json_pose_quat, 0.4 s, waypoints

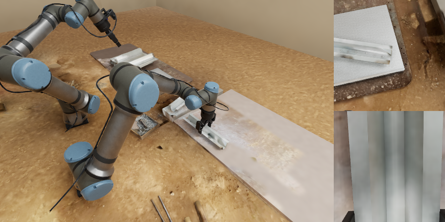R 687 -257 50, 0 0 -100, 98 20 0, 78. L 374 306 444, 49 1 -87, 0 -100 -1, 87. Camera 93 -893 909, 35 68 -65, 89 -46 1
{"right": {"position": [0.687, -0.257, 0.050], "rotation": [0.001, 0.633, 0.775, 0.000], "gripper": 0.078}, "left": {"position": [0.374, 0.306, 0.444], "rotation": [0.004, -0.967, 0.003, -0.255], "gripper": 0.087}}

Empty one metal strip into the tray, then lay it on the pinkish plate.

{"right": {"position": [0.688, -0.257, 0.060], "rotation": [0.001, 0.631, 0.776, 0.000], "gripper": 0.088}, "left": {"position": [0.396, 0.319, 0.415], "rotation": [-0.019, -0.967, 0.089, -0.238]}}
